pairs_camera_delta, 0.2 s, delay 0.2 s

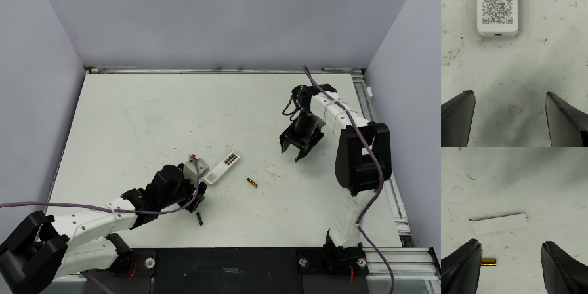R 235 21 1004, 2 55 83, 73 56 -39, 43. L -77 138 952, 56 -15 81, 72 58 -39, 56. Camera 945, -1 -51 -86

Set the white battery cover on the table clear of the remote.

R: position x=-11 y=+6 z=+1 rotation rx=-0.1 ry=-11.7 rz=-18.2 grip=+3 | L: position x=-1 y=+2 z=+1 rotation rx=-0.4 ry=-0.2 rz=+0.3 grip=+1
